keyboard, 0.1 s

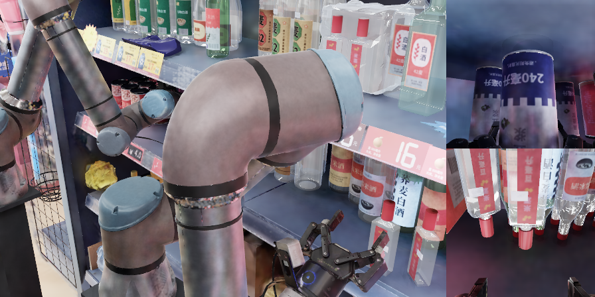R 246 460 722, 64 -54 55, -65 0 76, 87. L -91 501 1483, 28 31 91, -96 0 29, 60. Camera 947, 0 40 92, 100 0 0

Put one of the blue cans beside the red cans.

L> a23 f1 w6 q1 x40
